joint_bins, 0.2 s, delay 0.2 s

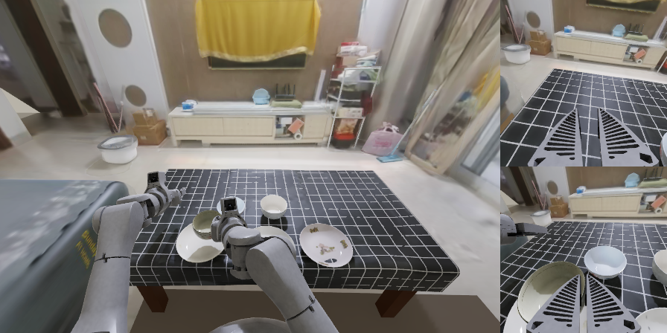R joints -51 7 -36 -112 18 -54 -32, 554 133 114, 77 29 -56, 28 -95 -11, 8. L joints 43 4 -13 -106 -10 57 -3, 696 329 122, 85 2 -52, 11 -98 14, 33. Base. Camera 39 24 675, 84 0 -55, 0 -100 0

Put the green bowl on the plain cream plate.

130 124 124 131 133 133 125 0 128 128 128 128 128 128 128 71 128 128 128
